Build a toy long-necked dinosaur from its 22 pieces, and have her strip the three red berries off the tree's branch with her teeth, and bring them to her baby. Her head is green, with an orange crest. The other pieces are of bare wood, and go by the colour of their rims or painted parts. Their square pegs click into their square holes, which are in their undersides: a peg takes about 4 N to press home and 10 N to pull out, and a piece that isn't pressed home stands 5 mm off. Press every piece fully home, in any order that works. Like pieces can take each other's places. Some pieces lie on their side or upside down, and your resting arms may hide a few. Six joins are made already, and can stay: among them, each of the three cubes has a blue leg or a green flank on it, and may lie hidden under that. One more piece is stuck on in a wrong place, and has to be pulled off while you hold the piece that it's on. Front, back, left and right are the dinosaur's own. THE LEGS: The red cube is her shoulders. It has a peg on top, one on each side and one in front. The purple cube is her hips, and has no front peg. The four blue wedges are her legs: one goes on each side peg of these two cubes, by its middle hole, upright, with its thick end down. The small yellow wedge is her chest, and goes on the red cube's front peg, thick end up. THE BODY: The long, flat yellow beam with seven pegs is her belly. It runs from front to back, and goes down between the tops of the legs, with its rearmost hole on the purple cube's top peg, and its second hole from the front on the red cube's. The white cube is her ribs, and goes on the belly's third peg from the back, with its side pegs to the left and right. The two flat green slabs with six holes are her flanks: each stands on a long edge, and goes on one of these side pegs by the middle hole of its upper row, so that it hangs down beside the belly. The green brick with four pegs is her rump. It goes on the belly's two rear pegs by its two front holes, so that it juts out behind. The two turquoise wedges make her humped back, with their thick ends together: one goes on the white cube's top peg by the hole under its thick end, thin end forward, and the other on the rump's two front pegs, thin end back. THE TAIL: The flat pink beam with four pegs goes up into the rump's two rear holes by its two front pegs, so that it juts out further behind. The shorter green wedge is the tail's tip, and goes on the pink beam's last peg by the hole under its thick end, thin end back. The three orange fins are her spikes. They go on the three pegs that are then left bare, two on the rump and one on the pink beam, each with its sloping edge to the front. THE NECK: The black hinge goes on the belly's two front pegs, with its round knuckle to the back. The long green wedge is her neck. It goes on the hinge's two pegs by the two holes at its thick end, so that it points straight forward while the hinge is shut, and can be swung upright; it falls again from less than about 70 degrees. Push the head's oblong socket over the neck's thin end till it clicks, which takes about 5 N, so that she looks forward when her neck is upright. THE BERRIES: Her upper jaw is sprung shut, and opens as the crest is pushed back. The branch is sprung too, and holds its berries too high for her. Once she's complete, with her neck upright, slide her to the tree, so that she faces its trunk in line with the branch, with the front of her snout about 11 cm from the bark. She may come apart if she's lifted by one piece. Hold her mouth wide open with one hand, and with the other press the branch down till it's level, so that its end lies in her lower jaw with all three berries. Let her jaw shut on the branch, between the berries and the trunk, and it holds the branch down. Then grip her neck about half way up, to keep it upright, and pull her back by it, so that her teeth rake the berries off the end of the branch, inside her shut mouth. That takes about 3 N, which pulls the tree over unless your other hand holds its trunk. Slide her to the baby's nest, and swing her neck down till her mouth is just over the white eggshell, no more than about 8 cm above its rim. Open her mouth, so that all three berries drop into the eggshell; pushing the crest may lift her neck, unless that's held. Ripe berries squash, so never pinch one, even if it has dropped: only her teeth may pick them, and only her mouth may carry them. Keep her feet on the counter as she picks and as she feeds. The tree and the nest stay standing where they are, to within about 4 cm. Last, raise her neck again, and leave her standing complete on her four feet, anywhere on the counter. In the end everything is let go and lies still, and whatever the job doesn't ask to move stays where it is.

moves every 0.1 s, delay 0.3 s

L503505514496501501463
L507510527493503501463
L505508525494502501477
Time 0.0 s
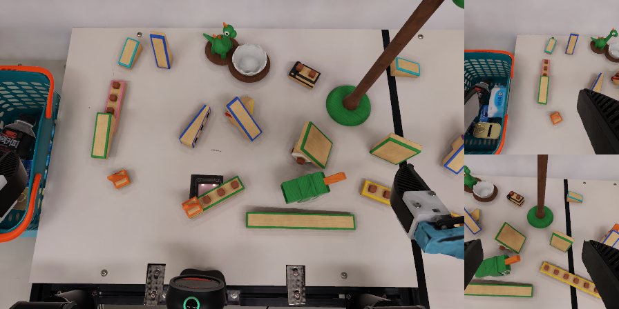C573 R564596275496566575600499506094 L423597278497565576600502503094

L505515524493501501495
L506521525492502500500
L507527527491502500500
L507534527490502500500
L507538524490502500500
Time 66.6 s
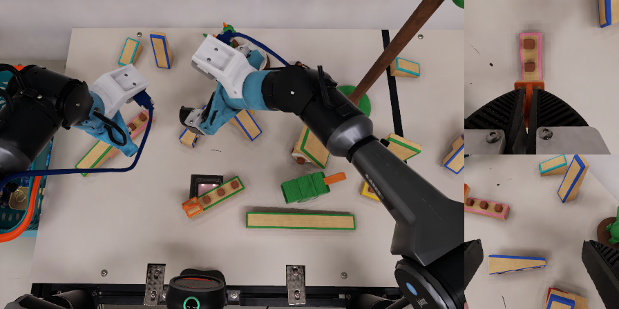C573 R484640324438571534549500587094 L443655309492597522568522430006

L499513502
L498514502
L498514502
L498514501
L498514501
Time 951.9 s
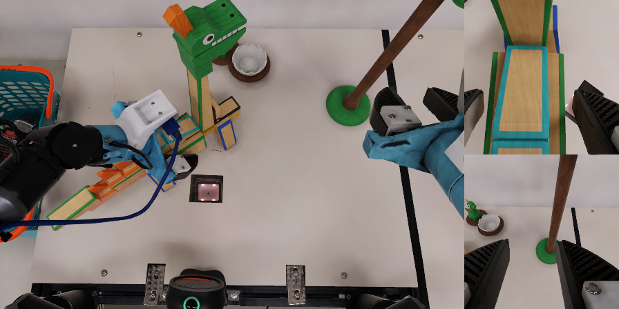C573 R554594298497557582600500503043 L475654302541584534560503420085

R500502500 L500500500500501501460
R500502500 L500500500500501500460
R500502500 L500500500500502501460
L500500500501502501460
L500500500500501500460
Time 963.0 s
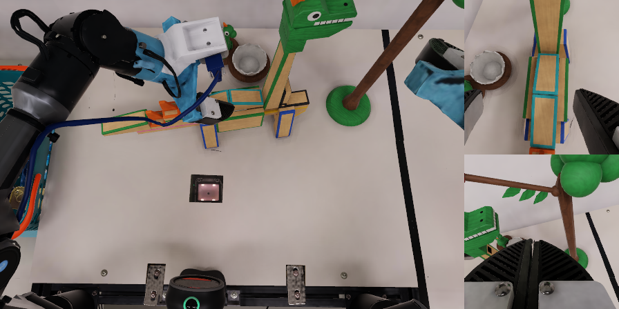C573 R554576304490553584595531492000 L495630321555580526526514404073

R497487510501506516500 L503458487508487495500
R497489509501506515500 L502463489507488496500
R497488512501506516500 L503463489508487496500
R496486516502506517500 L504463489508486495500
R497487515502505515500 L503469490507488496500
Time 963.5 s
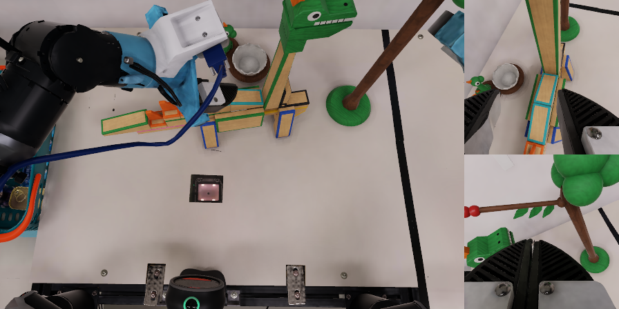C573 R553571307487551585586549484000 L498613317554572543541522412053

R496487519503506516500 L503468491508486495500
R495486524503506518500 L505464492510485495500
R495487520503505514500 L503471494508488496500
R495487525503506515500 L503468496509486495500
R494486531503506518500 L506463496511484494500
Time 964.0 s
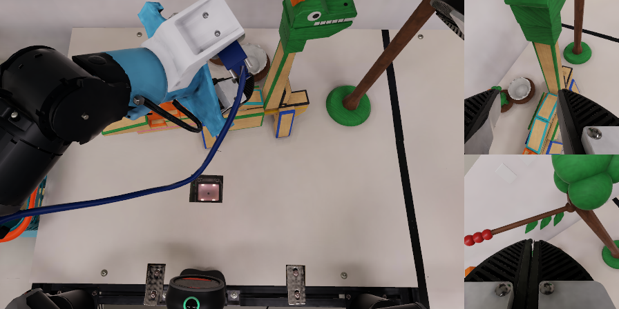C573 R552567315484546587571567478000 L503599314548562562558530424053

R495488524503505514500 L509457498513482492500
R496492514502503508500 L510455501514481492500
R497493505502501504500 L509462506512480493500
R499493502502500502500 L506471509509481495500
R500494502 L502478510507484496500
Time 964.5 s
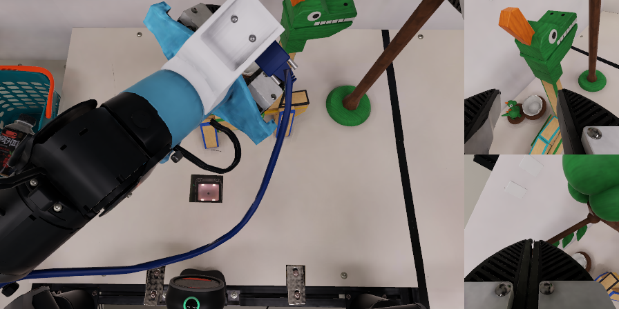C573 R551565323482543588558577474000 L510584313541547578573534441053

R499494502 L498483511506486497500
R499494502 L496486510505488498500
R499495502 L495488509504490499500
R499496502 L495490507503491499500
R499496502 L494491506502492499500
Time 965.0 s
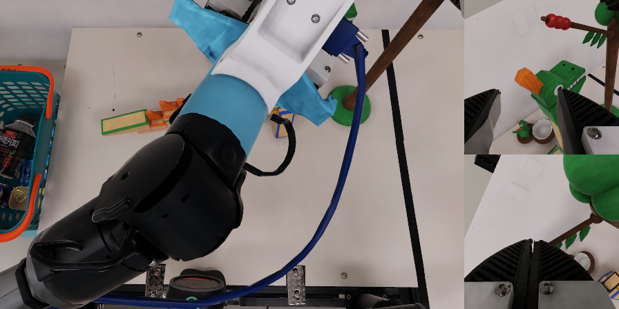C573 R551564323482542589557578474000 L516575316530535589584535458053

R499496502 L494492506502493499500
R499496502 L493493506502493500500
R499496502 L493493506502493500500
R499496502 L493494504501494500500
R499496501 L492497503501495500500
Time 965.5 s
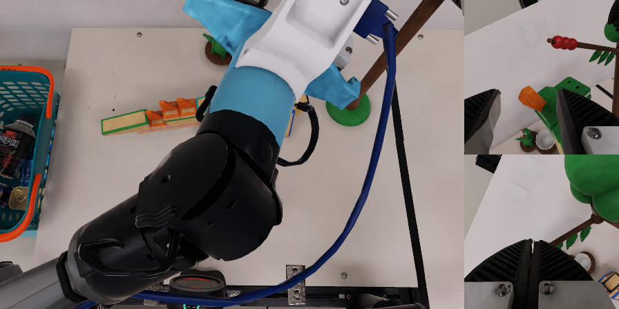C573 R551564323482542589557578474000 L518571319525530592587535465053

R499497501 L490498502500495500500
R499497501 L490499502500496501500
R499497501 L490500502500496501500
R499497501 L490500501500496501500
R499497501 L490500501500496501500
